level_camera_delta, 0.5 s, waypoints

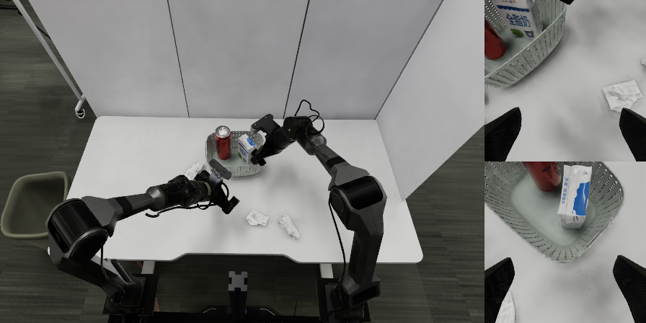R 80 810 568, -34 90 26, 70 5 71, 99. L -50 831 429, 40 82 41, 71 0 -71, 99. Camera 959, 1 84 55, 100 -1 0

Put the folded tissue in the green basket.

R568515425487522492501 L507504496497500503501
